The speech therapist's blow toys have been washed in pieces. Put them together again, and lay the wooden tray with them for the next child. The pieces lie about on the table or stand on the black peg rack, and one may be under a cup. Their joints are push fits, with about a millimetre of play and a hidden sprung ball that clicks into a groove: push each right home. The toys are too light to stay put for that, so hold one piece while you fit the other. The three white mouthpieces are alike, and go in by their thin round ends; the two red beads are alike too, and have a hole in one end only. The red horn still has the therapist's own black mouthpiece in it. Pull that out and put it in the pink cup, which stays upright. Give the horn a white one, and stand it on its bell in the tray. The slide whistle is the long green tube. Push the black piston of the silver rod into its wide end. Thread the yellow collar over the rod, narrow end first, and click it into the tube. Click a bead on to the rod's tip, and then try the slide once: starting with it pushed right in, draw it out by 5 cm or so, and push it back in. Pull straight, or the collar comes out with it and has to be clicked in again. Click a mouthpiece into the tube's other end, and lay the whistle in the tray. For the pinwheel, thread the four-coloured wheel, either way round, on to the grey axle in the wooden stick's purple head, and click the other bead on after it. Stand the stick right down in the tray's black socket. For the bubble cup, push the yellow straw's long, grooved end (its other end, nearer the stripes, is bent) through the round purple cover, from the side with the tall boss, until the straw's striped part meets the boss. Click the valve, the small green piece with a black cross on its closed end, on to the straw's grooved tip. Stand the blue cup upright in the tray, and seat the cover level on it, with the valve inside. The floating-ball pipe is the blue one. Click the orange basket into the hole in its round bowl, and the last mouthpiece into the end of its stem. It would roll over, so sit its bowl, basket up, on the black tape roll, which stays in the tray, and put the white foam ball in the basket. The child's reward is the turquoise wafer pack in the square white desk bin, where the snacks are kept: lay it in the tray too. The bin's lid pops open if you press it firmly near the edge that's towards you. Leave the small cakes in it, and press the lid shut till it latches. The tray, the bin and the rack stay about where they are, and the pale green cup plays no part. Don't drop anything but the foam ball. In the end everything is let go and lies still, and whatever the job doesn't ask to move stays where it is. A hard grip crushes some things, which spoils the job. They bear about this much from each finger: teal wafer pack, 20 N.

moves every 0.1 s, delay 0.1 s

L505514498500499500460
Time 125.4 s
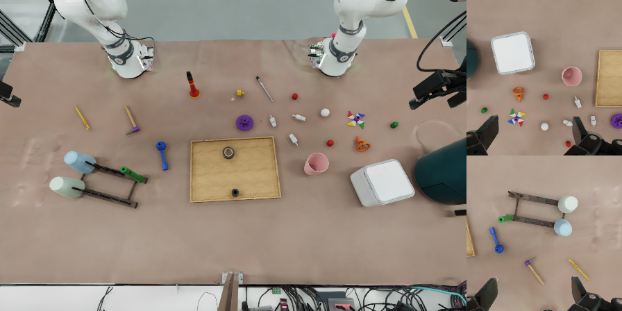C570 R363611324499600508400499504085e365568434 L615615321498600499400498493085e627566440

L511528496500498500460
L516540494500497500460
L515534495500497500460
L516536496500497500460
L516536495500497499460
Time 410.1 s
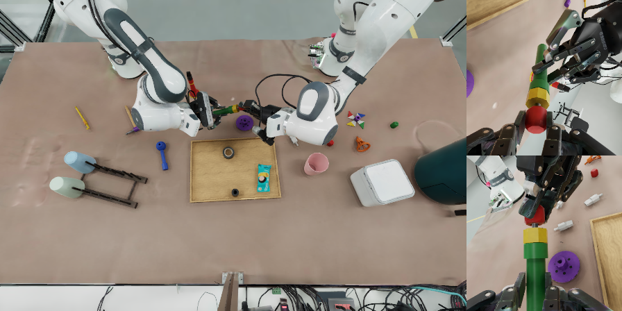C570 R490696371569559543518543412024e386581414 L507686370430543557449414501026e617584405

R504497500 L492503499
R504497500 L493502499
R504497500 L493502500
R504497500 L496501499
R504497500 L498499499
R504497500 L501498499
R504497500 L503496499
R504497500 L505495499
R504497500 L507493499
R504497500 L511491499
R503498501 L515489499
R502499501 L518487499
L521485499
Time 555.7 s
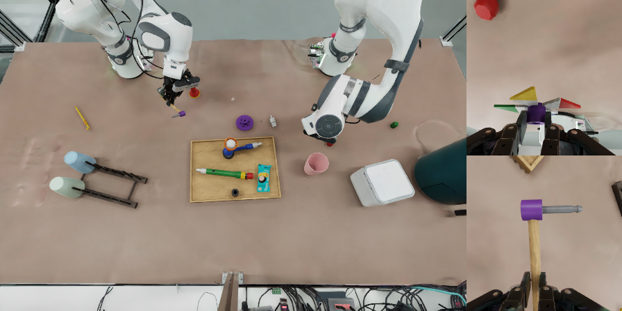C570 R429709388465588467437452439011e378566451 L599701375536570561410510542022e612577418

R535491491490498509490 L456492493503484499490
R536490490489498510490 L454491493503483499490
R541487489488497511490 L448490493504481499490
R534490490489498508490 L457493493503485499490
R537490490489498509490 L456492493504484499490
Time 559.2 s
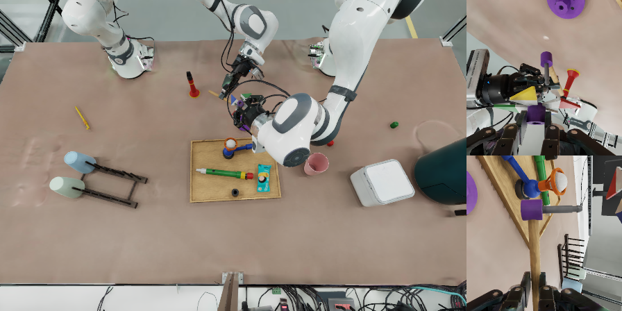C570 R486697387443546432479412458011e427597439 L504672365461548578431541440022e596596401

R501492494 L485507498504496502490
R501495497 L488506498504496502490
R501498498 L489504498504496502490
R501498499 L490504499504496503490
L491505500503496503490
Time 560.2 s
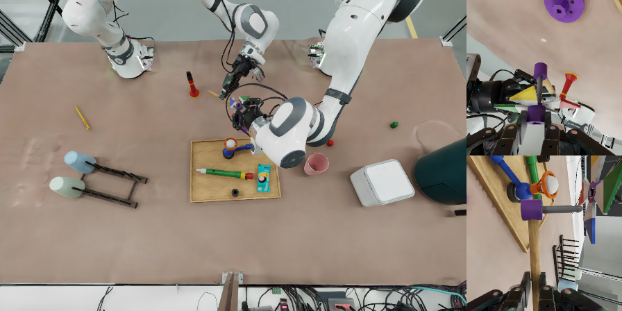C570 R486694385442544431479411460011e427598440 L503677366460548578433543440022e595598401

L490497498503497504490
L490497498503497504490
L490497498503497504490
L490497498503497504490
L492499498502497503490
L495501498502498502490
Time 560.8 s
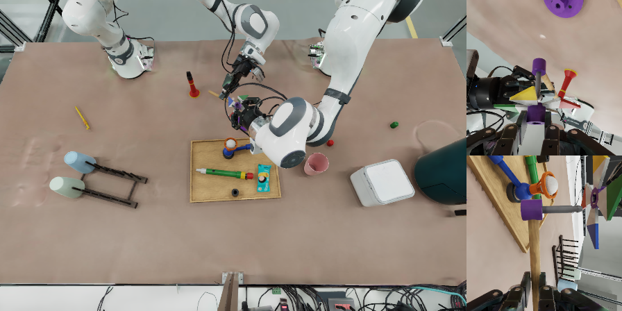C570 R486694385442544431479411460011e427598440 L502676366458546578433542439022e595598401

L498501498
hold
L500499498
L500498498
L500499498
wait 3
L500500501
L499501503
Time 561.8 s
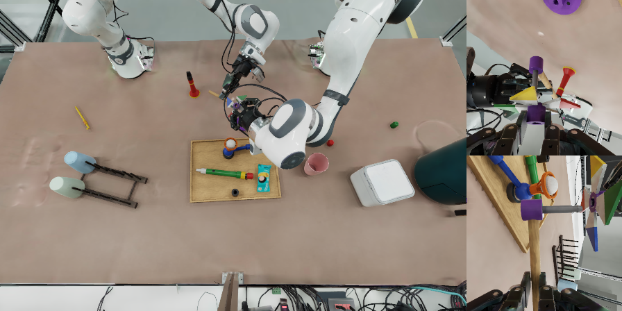C570 R486694385442544431479411461011e428598440 L501677366457545578433543439022e595599400

L499502505
L500502507
L500502508
L501502509
L501501508
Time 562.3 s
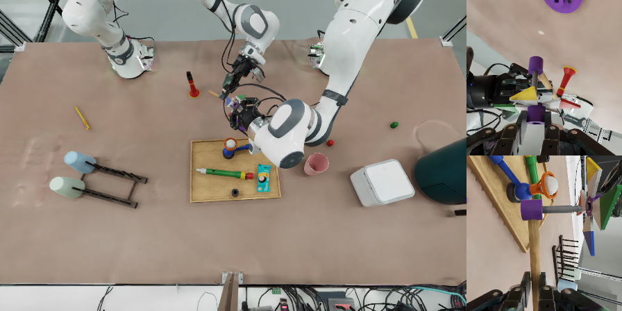C570 R486694385442544431479411461011e428598440 L500678367457544579433543439022e595599400

L502501506
L503500505
L503500505
L503499504
L503498504
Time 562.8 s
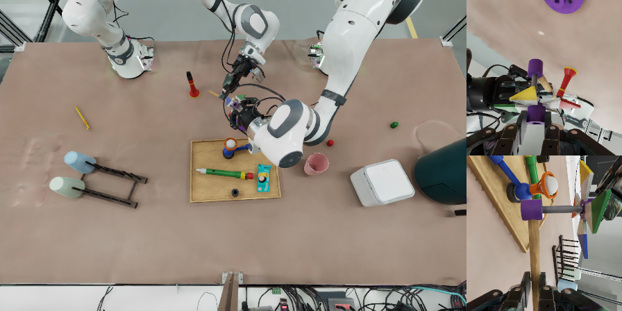C570 R486694385442544431479411461011e428598440 L500679368457544579433543439022e595598400

L503497504
L503497503
L503497503
L503497503
L503497503
L503497503
L503497503
L503497503
L502497503
L502498502
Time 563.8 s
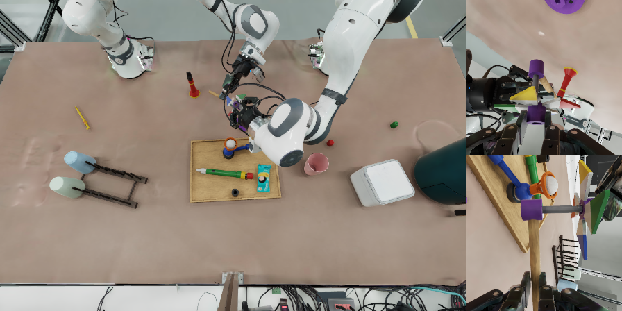C570 R486694385442544431479411461011e428598440 L500679369456544579433543439022e595598401

hold
hold
hold
L499502498
L499501498
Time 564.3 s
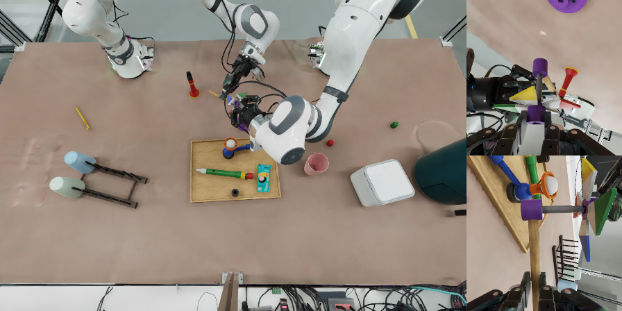C570 R486694385442544431479411461011e428598440 L501678370456544578433542439022e595596402

L499501498
L499501498
L499501498
L499501498
L499501498
L499501499
L499501499
hold
L499502500
L499504501
L499506502
L500508503
L501511503
L501513504
L501512504
L501512504
L501512504
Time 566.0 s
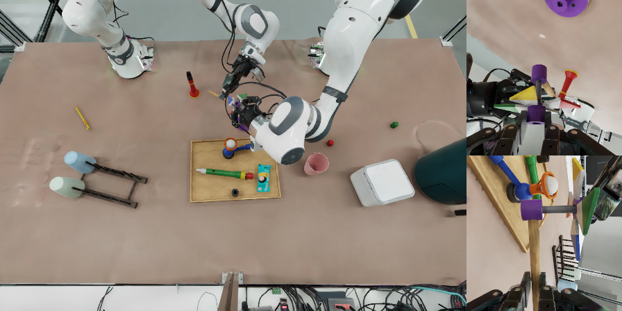C570 R486694385442544431479411461011e428598440 L501681370456545578433542439022e595596402

L501511504
L501511504
L501512504
L501511504
L501511504
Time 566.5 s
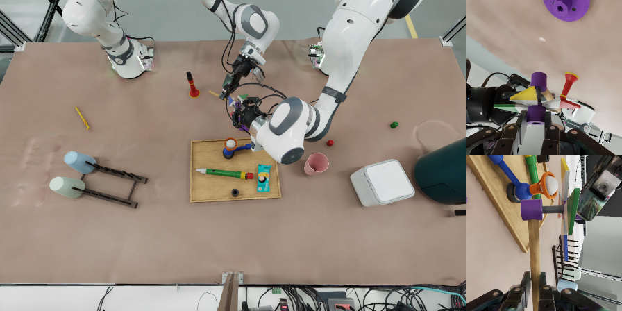C570 R486694385442544431479411461011e428598440 L502684372456545578433542439022e595596402

L501512505
L501511504
L501512505
L501512505
L501510504
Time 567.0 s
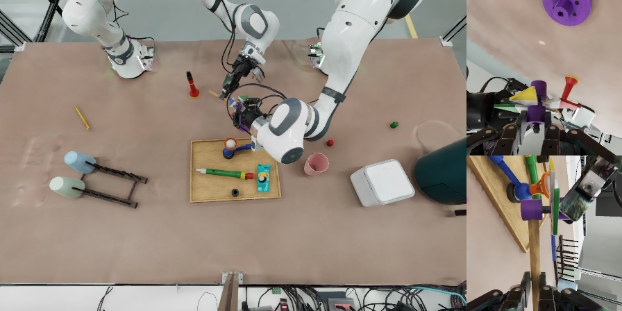C570 R486694385442544431479411461011e428598440 L503687373456545578433542439022e595596402

L500508503
L500506502
L499504502
L499504502
L499504502
L499504502
L499504502
L499504501
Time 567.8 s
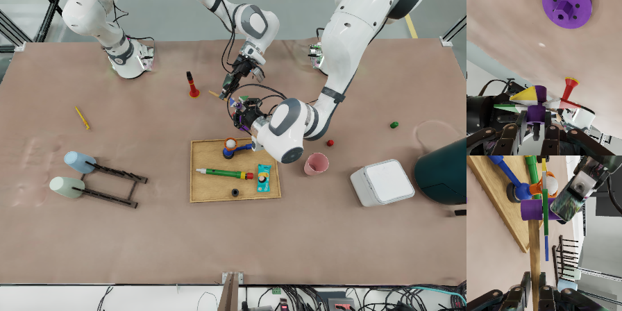C570 R486694385442544431479411461011e428598440 L503688374456545578433542439022e595596402

L499503501
L499502500
L499503500
L499503500
L499503500
L499502500
L499503500
L499502500
L500502500
L500502500
L500502500
L500502501
L500502500
L500502500
L500502500
L500502501
L500502500
hold
L500500499
L500500499500500500514
L500500499500500500513
L500500499500500500513
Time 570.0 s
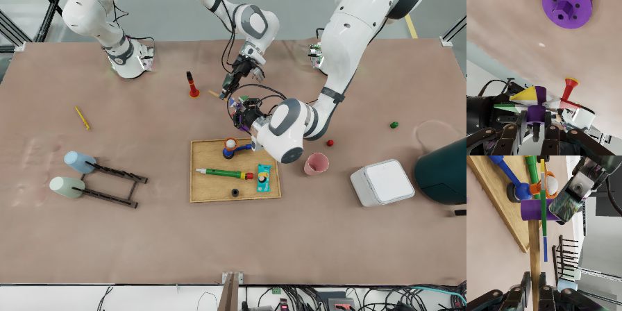C570 R486694385442544431479411460011e428598440 L503688374456545578433542439026e595596402

hold
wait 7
L502496495
L504494491
L508490485
L511487481
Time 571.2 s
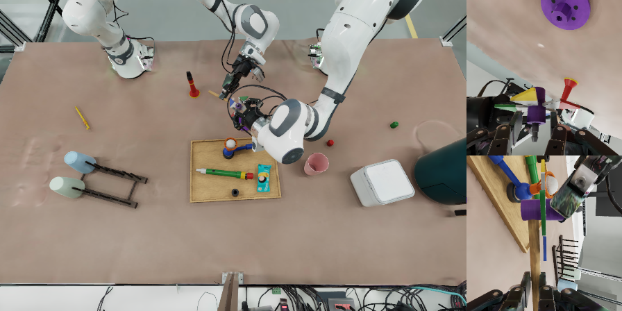C570 R486694385442544431479411460011e428598440 L503688372456545578434542438035e595597402

L514485478
L516485476
L527494481498498496510
L538505487496494493510
L548512493494492490509
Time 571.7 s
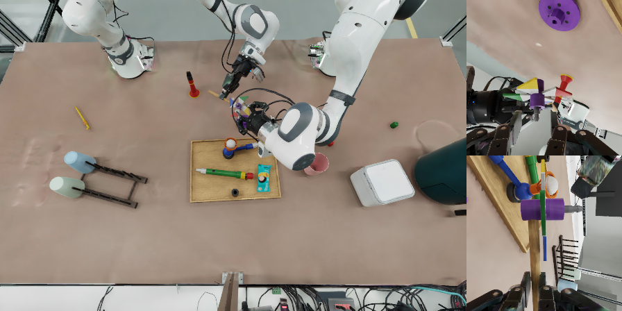C570 R486694385442544431479411461011e428598440 L508684364453545576435540436040e597596401

L542510501495493491500
L547508507493493490500
L550508509492492490500
L556510508491491489500
L548507510492493491500
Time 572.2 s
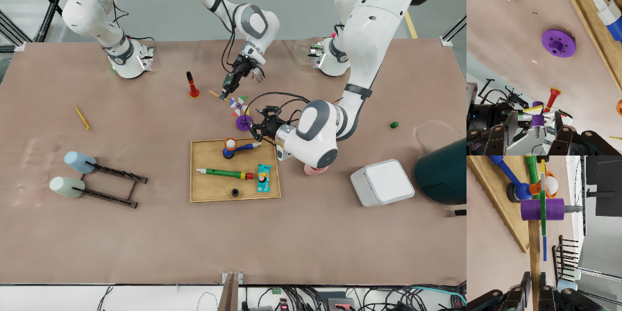C570 R486694385442544431479411461011e428598440 L520689360448553567447541426045e602590405

L550507511492493491500
L552509510492492490500
L556511509491491489500
L547508510493493491500
L548507511493492492500
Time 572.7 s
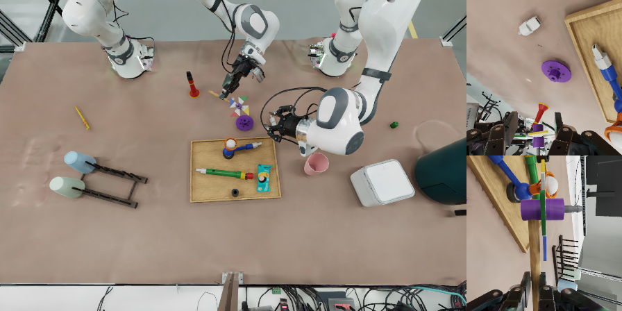C570 R486694385442544431479411461011e428598440 L534693358445563555461539417045e608581412

L550508510493492492500
L555510509492490491500
L546507510493493492500
L548506511493492492500
L549506510493492492500
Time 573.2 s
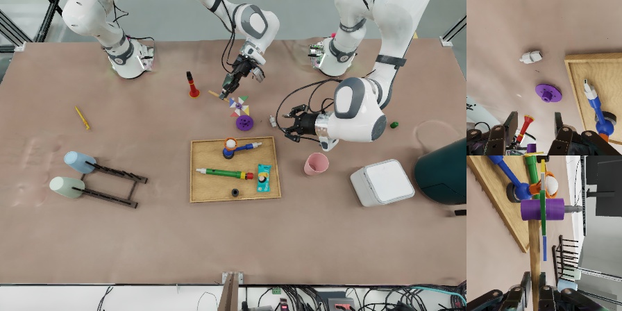C570 R486694385442544431479411461011e428598440 L549697357443571542476535409045e613575420

L554508509492490492500
L544505510494493493500
L545505511494492493500
L546505509493491493500
L551507508492489493500
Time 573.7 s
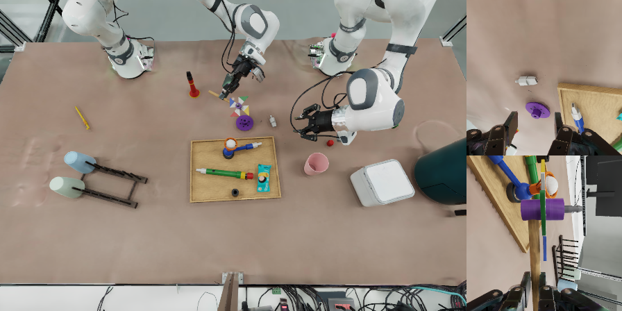C570 R486694385442544431479411461011e428598440 L563701355443577529491529405045e618572426

L542504510494492495500
L542503510494491496500
L542503508493490496500
L546505506492488496500
L535502507493491497500
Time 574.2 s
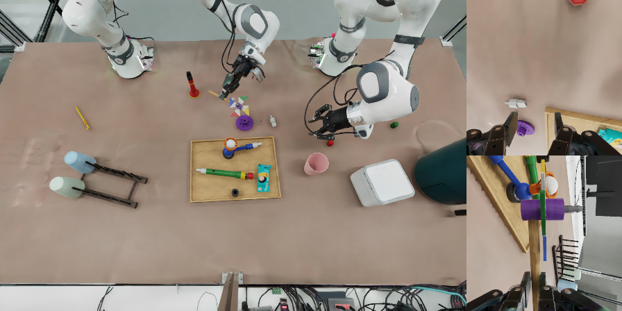C570 R486694385442544431479411461011e428598440 L579706354446583516506522403045e623569431

L536501508493490498500
L537501506492488499500
L542503504491487499500
L534501506493490499500
L535502507493490499500
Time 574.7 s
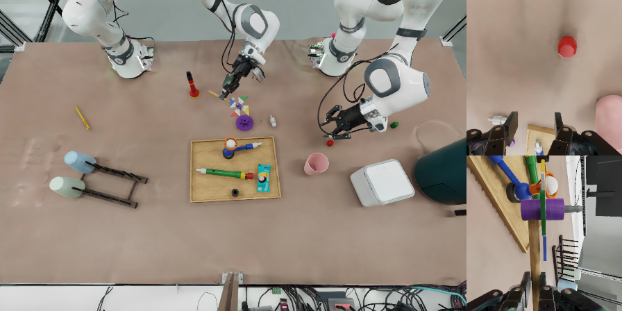C570 R486694385442544431479411461011e428598440 L594710353448586501521513403045e626568435

L536502504493488499500
L539503503492488499500
L532501505493491500500
L527501505494492500500
L522501504494492500500
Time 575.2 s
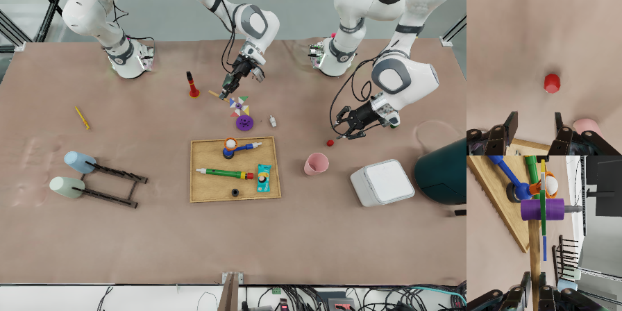C570 R486694385442544431479411461011e428598440 L607714352451586487535506406045e628568436

L520501503494493500500
L517502503495494500500
L515501504496496500500
L509503503497497500500
L505505502
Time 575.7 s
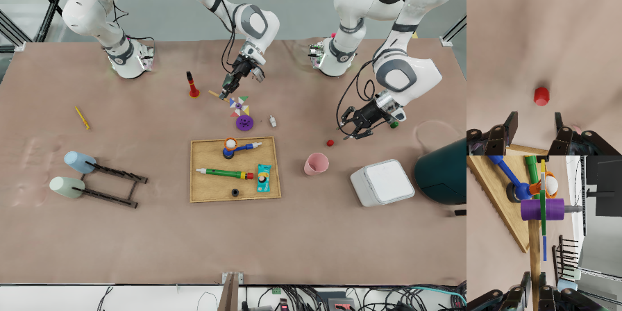C570 R486694385442544431479411461011e428598440 L614715352452585478543501410045e629568435

L501508502
L500511502
L500513501
L500512501
L500510500
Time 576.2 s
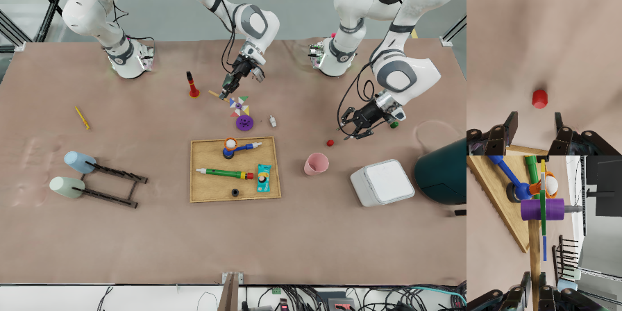C570 R486694385442544431479411461011e428598440 L615717352452584476545500411045e629568434

L499507498
L499504497
L499503497
L498503497
L498503497
L498503497
L498503497
L498504497
L498504497
L499504498
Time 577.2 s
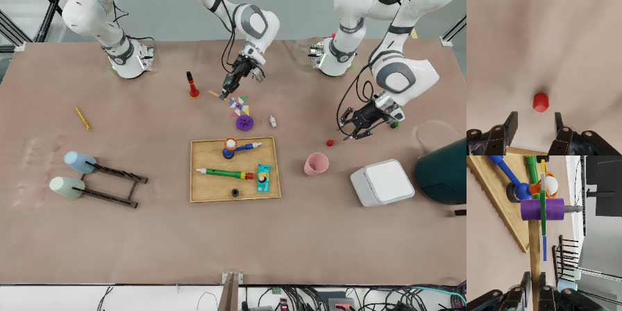C570 R486694385442544431479411461011e428598440 L614718352452584476544500410045e628568433

L500504498
L500503498
L500503498
L500503498
L500503498
L500503498
L500503498
L500503499
L501502499
hold
